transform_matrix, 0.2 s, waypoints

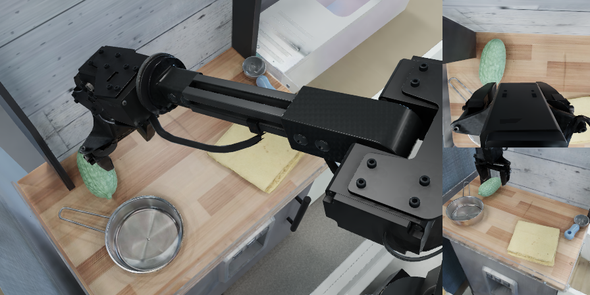R 361 102 86, 11 1 -99, 1 -100 0, 51. Camera 100 171 552, 35 -29 -89, -66 -75 -1
matrix: 0.994 0.015 0.109 0.361 0.014 -1.000 0.006 0.102 0.109 -0.005 -0.994 0.086; gripper: 0.051

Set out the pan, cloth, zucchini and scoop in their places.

matrix: 0.993 0.044 0.111 0.377 0.043 -0.999 0.009 0.138 0.111 -0.004 -0.994 0.075
